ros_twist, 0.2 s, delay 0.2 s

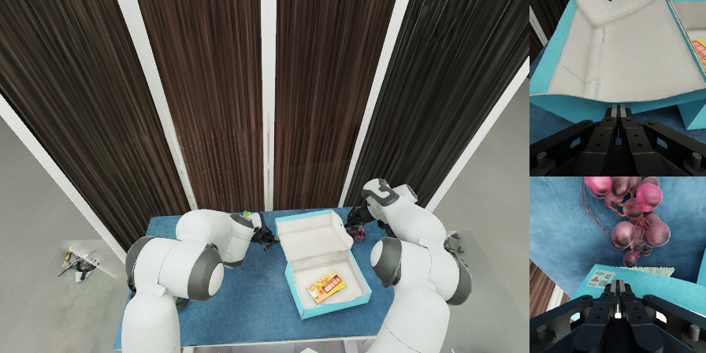R 666 -347 87, 7 61 -79, -100 9 -1, 1. L 577 -28 93, 15 -73 -67, -98 -22 1, 1. Camera -42 -16 1154, 69 3 -73, 3 -100 -2

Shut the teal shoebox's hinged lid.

right_twist: {linear: {x: -0.079, y: -0.019, z: 0.164}, angular: {x: 0.05, y: -0.03, z: 0.14}}
right_gripper: {position: 0.000}
left_twist: {linear: {x: -0.073, y: -0.020, z: 0.164}, angular: {x: 0.00, y: -0.01, z: -0.10}}
left_gripper: {position: 0.000}
